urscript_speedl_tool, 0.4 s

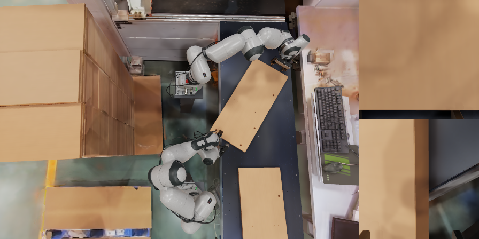R 307 1499 117, 35 74 57, -41 67 -62, 80. L 812 1510 673, -15 96 -22, -84 -1 54, 84. Camera 1513, 0 99 15, 100 0 0

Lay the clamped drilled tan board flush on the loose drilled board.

speedl(in_tool([-0.001, 0.001, 0.000, 0.00, 0.00, 0.00]), a=5) # right
rq_move(25) # right
speedl(in_tool([0.000, 0.000, 0.000, 0.00, 0.00, 0.00]), a=5) # left
rq_move(15) # left
